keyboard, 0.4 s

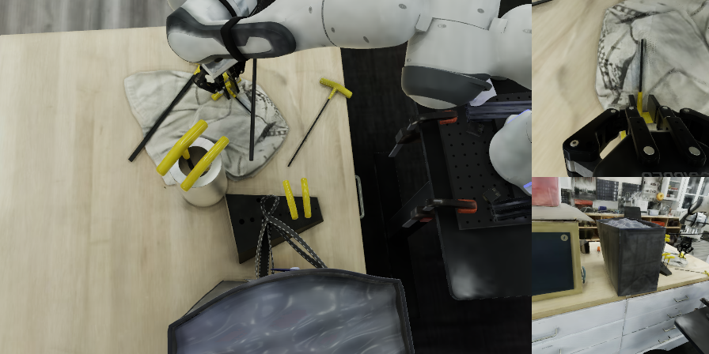R -78 1098 529, 24 93 -29, -77 0 -64, 21. Camera 1131, 0 96 29, 100 0 0

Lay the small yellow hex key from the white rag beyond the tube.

-
